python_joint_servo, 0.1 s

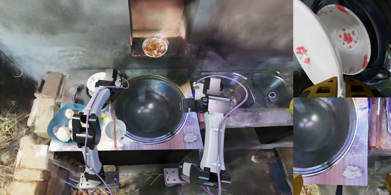R joints -12 77 97 -83 -6 -10, 275 -269 470, 45 1 -89, 0 -100 -2, 92. L joints -11 115 99 -45 -27 53, 493 212 320, 50 36 -79, -67 -42 -61, 4. Camera -86 -16 1157, 52 -3 -85, -5 -100 1
right.servo_j([-0.207, 1.346, 1.686, -1.455, -0.107, -0.174])
right.gripper.move(0.092)
left.servo_j([-0.186, 2.009, 1.722, -0.793, -0.464, 0.921])
left.gripper.move(0.004)

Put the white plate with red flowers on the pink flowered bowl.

right.gripper.move(0.093)
left.servo_j([-0.188, 2.007, 1.713, -0.776, -0.469, 0.924])
left.gripper.move(0.000)
